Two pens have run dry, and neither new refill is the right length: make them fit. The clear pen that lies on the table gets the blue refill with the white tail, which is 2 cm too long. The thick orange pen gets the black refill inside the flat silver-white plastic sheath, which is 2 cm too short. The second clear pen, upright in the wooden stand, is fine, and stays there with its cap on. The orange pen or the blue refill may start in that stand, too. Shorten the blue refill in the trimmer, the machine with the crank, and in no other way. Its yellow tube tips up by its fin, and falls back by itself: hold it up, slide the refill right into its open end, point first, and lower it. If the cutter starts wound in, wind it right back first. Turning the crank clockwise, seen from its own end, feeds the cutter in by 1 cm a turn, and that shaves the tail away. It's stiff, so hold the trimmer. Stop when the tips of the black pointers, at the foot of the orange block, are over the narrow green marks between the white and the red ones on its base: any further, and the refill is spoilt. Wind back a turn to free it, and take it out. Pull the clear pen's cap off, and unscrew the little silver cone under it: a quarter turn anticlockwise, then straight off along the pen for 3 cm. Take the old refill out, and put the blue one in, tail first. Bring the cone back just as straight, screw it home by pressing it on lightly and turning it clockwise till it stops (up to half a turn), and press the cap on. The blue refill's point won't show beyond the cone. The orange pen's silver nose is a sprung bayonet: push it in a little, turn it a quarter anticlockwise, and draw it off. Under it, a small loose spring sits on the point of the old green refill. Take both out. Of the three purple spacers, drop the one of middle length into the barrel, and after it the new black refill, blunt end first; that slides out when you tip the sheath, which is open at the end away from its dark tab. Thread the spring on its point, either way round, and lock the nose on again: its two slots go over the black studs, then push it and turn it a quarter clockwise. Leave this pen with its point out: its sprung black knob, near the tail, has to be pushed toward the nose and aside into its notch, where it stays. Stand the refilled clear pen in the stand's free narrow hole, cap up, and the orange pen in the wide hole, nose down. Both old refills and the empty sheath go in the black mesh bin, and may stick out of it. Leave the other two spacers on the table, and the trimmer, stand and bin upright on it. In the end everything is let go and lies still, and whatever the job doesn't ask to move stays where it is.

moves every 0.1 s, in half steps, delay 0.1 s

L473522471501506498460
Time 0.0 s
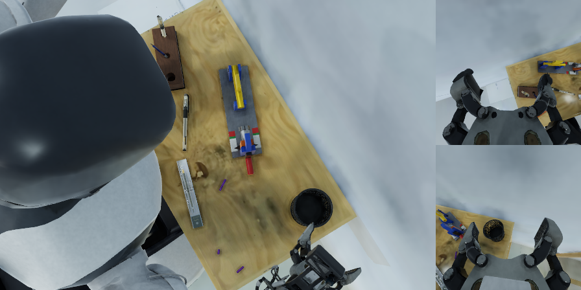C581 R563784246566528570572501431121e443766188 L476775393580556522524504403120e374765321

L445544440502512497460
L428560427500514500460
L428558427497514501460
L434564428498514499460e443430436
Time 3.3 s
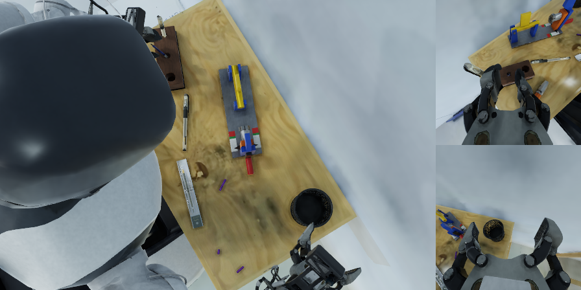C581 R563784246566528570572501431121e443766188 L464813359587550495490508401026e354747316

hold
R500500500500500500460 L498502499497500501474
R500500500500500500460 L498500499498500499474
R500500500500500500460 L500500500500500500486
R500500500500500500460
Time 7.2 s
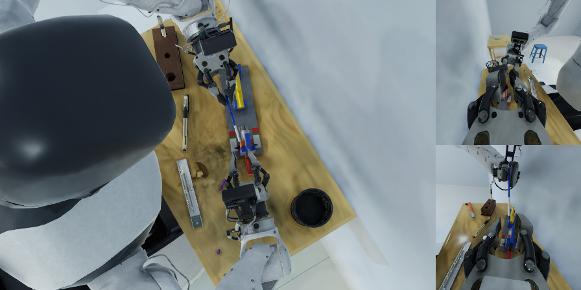C581 R512797296478494597596483521028e478768180 L506780316535497406406500465004e412749380

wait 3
R494496525
R490490550498500499500
R490486546
R494486529e523500505
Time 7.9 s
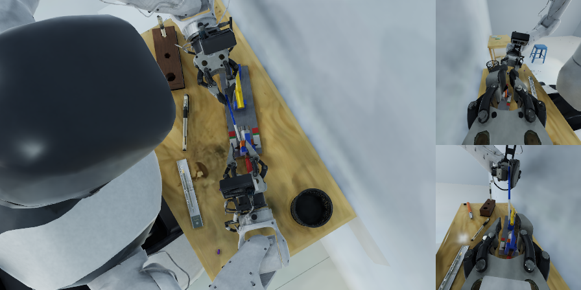C581 R511797303478495597596483521028e478770183 L506780317535496406406500465004e412749380

R496494514e522494495
R495498504
hold
hold
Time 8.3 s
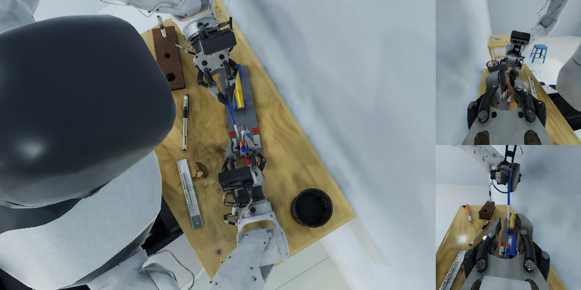C581 R510796304478495597596483521028e480770183 L506780317535496406406500465004e412749380

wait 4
R500500500500498500473
R500500500500498500473
R501500498500500500486
hold
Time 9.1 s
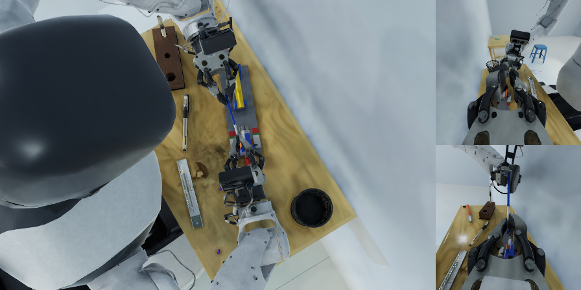C581 R510796304477495597596483522004e481770183 L506780317535496406406500465004e412749380

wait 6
L500500500500500500525
L500500500500500500525
L500500500500500500518
hold
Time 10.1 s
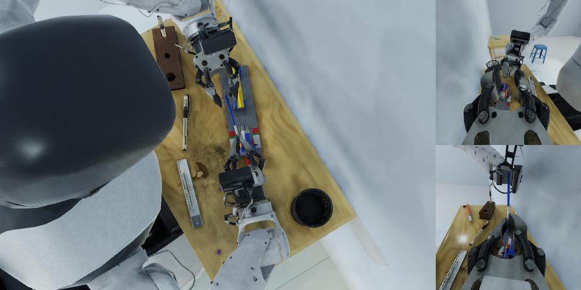C581 R510796304477495597596483522004e481770183 L506780317535496406406500465027e412748380

hold
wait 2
L491504530511500502500
L483508562520502505500
R505522480492504490498 L492518551537504509500
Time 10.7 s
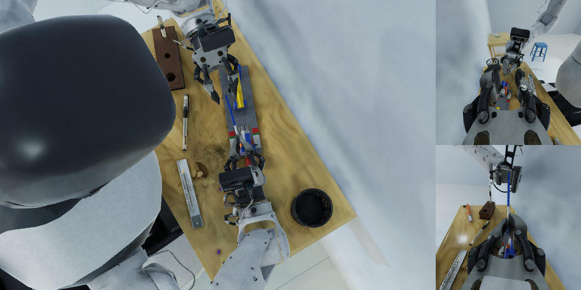C581 R510796304477495597596483522004e481769181 L504781323535504406406500465028e411745382

R511542460485506479498e510474461 L506530525548504511500
R503536462476508466498e500466451 L506528509549508512500
R492520479471510459498 L506528509551508513500e524448526
R486506484473512457498 L507528511551508513500
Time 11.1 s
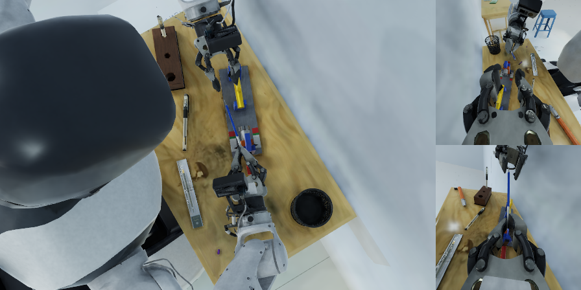C581 R512803298485515598591464519004e480764175 L506789328530541414405503468028e413736388

R487506483471512456498 L507528511551506513500
R487506483471510456498 L508528510551506513500
R488504485473510457498 L509526508549508512500e550458510
R488504485471512459498 L509528508549508512500e560456506
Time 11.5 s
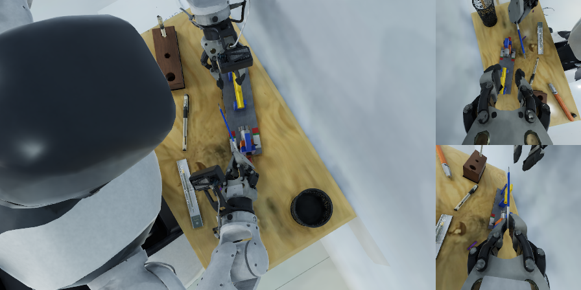C581 R511806295504538592577440522004e474759168 L508796331522572435404504472028e420729390

R486504484471512459498 L509530512551508513500
R485504486473510460498 L508530510551508513500
R484504488475510461498 L508530510551508513500
R486502492481508467498 L506528509550508514500
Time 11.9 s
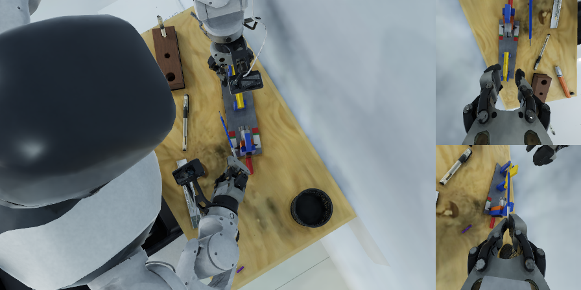C581 R511808291527553581557424531004e470756166 L510803335511594467403504477028e434723388

R487502494484506476498 L508530510550508514500
R493502496489506484498 L510530514548508513500
R494500499493504489498 L509530512546506512500
R496498500 L507524511540504511500
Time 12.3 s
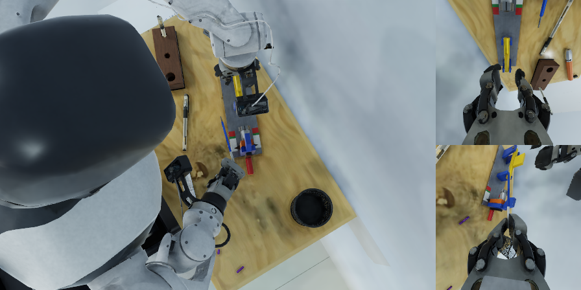C581 R509809290538555574547419536004e467757167 L512810339501600502402501482028e449721381

R497498501 L505520508532504508500e561482455
L505514508520504505500e546474467
L504508509514504504500
L501504506508500503500
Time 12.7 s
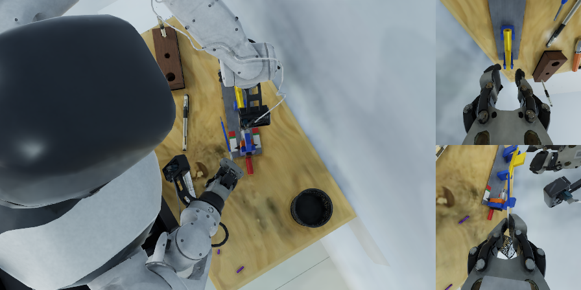C581 R509809290538555574547419536004e466757167 L513813340497598518401499484028e458719374

hold
hold
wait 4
L499524497
L498548496501502498500
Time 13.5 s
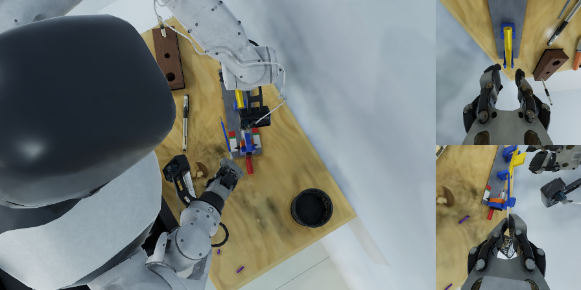C581 R509808290538555574547419536004e466757167 L513814340496598520401500484028e460719373

L493548496
L493532496
L498514499e510496492
L498506499e508490495
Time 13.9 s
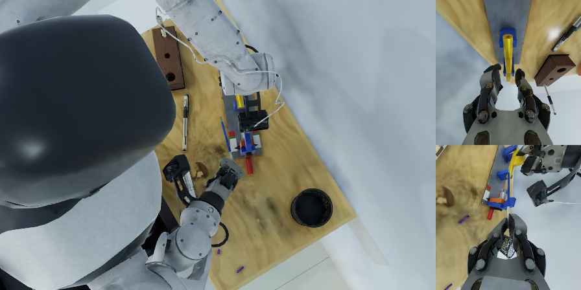C581 R509808290538555574547419536004e466757167 L512821339496598520401500485028e460722371

hold
hold
hold
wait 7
L500500500500500500472
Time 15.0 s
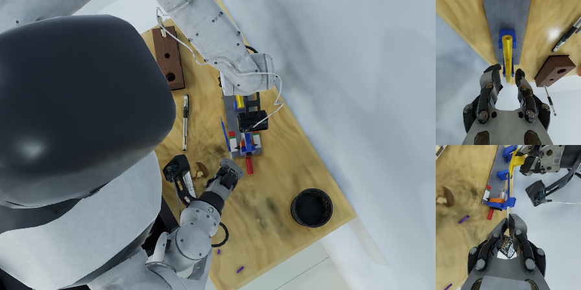C581 R509808290538555574547419536004e466757167 L512821340497598520401500485028e461721371

L500500500500500500472
L500500500500500500485
L500500500500500500491
L500500500500500500491
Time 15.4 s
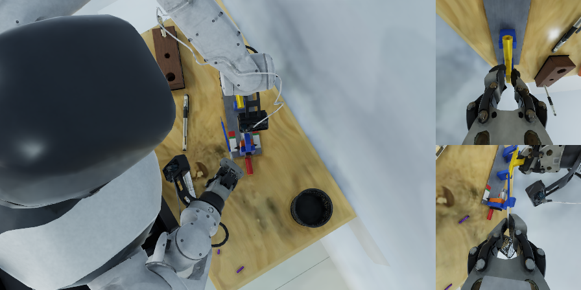C581 R509808290538555574547419536004e466757167 L512821340497598520401500485010e460721372

L500500500500500500491
L499496502488500500491
L500494504478500498491
L500492507472498496491
L497490508472498496491
L496492510473500495491
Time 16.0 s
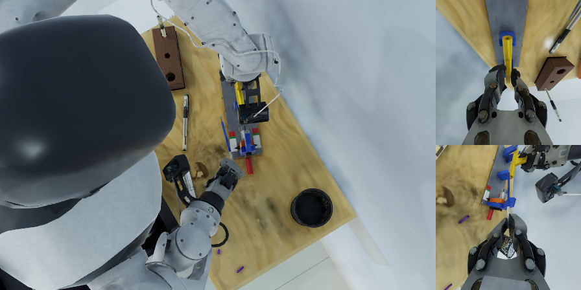C581 R509808290538555574547419536004e466757167 L513819341498600501401499485010e454720378

L496492510473500495491
L496494510476498497491
L496496510479498496491
L499496506485500498491
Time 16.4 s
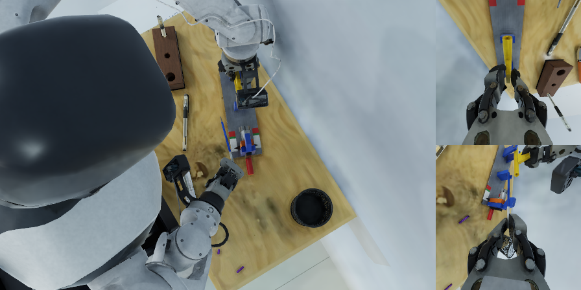C581 R509808290538555574547419536004e466757167 L512818342502599483401499485010e448719383

L499498506491500499491e499482506
Le505482503
L500500504
hold
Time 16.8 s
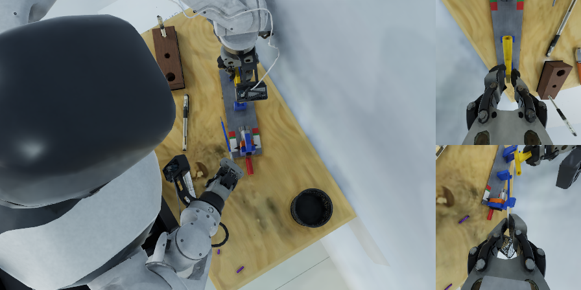C581 R509808290538555574547419536004e467757167 L512817343502598479401499485010e446718384

hold
R500496504e506502501
R502486520503500499498e524510508
R502474539507498497498e544518516
R503466549508498495498e566522522
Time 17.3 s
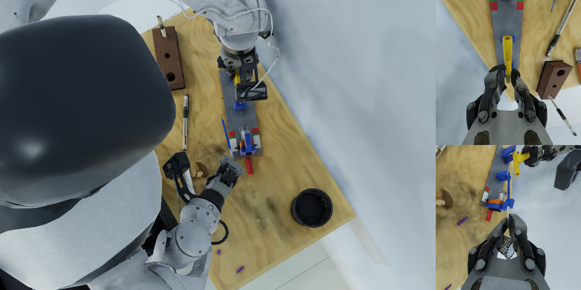C581 R509806293539554575546418535004e472759169 L512818343502598479401499485010e446718384

R502466550506498494498e582522527
R502468546501498491498e593516532
R505476534497498489498e598506535
R510484518493498489498e598494532
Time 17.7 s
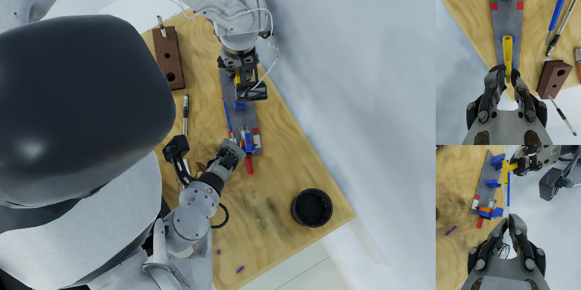C581 R510801301542552575543416534004e488762175 L512818343502598479401499485010e447718384

R516494501487500487498e593484529
R522498490487502487498e581478525
R524504484487502487498e567476518
R523506481489502488498e550478514
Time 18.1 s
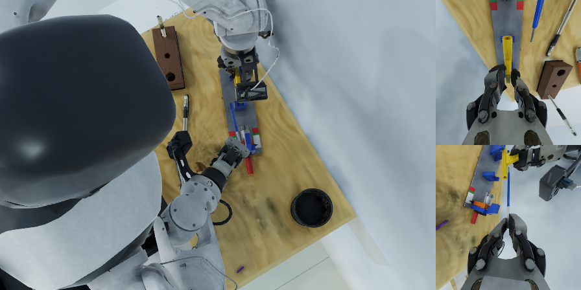C581 R514801299548555568536417542004e503759179 L512818343502598479401499485010e447718384

R516504489493502493498e531484507
R508502495e512494503
hold
hold
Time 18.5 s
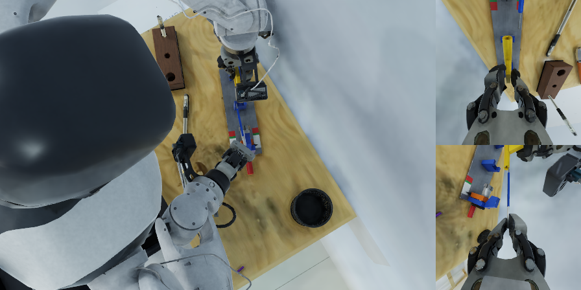C581 R516801298550556566534417544004e508757181 L512818343502598479401499485010e447718384

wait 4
R510510504
R519518507500498500498
R519516507
R516512505
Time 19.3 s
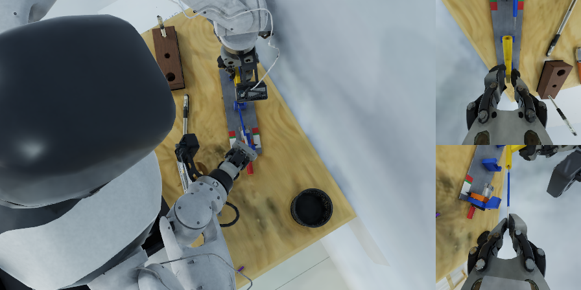C581 R518804298549556567534417544004e509757181 L512818343502598479401499485010e447718384

R507506504
R502502504
hold
hold
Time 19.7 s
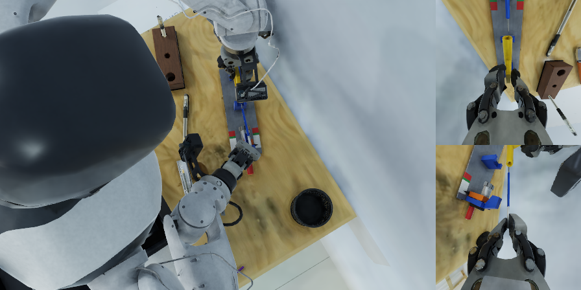C581 R519805299549556567534417544004e509757182 L512818343502598479401499485010e447718384

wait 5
R501498503
R500500504
hold
R499502502498502499498
R499502506
R496504510
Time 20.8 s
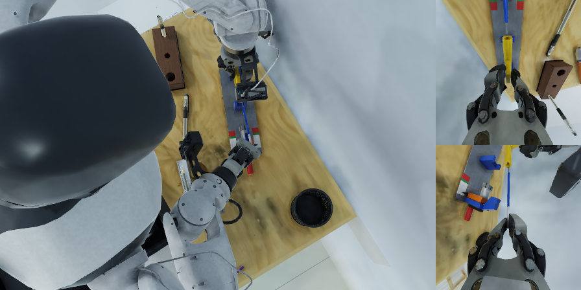C581 R519805300550556566534417544004e509759183 L512818343502598479401499485010e446718384

R496508514
R497512520
R493518538
R491524553
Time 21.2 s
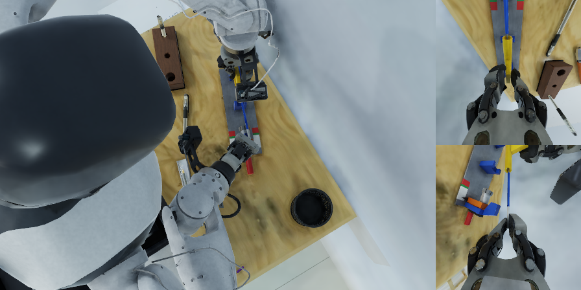C581 R519808305550556566534417544004e508762188 L512818343502598479401499485010e446718384

R489526559
R491526560
R491524556
R491522553
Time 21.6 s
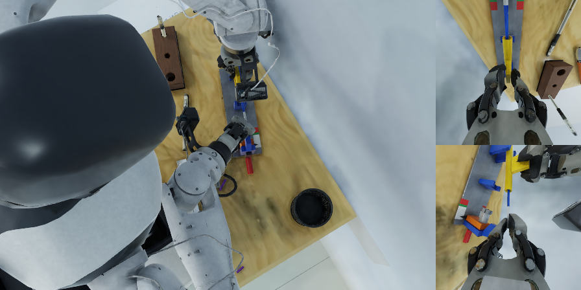C581 R517813317551556566534417544004e506768199 L512818343502598480401499485010e446718384

R491518537 L499500494
R494512522 L499500494
R496506510 L499500494
L499500494
